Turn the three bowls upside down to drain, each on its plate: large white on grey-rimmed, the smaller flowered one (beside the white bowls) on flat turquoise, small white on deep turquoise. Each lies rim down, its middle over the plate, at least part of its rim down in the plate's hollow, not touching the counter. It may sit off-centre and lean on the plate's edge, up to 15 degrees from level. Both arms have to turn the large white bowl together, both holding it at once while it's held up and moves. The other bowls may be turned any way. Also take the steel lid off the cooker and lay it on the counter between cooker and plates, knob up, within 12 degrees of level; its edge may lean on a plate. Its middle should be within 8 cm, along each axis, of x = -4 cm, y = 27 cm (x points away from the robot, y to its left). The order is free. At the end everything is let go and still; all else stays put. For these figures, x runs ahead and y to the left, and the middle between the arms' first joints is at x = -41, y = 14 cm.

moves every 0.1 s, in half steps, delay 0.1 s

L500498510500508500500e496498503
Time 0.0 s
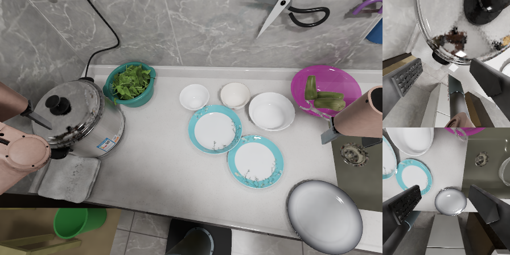C565 R574617282498600504599502487082e598584236 L371605294500600496588502548082e406575271

L494492539502526502500e484496513
L492486568507548503500e469494523
L495482586507566503500e458490529
L500482591504572501500e451486534
L503486585502572500500e448484532
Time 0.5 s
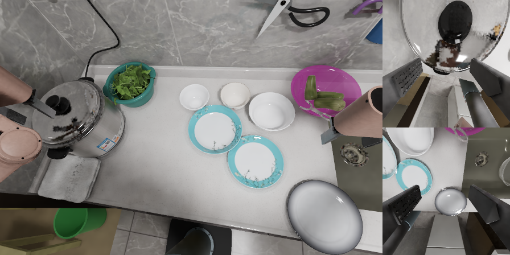C565 R574617282498600504599502487082e598584236 L372602308499600499600501508082e400573275

L504490568500566498500e452484528
L505494548498552498500e461486522
L502496528498530498500e474492514
L498498512500510500500e489496506
L497500505
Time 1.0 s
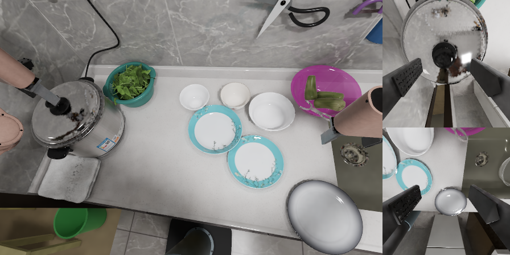C565 R574617282498600504599502487082e598584236 L374601321501600499593499462082e391570281

hold
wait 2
L498512502500500500493
L498524502500500500493
L498528500500500500487
L498526500500500500489
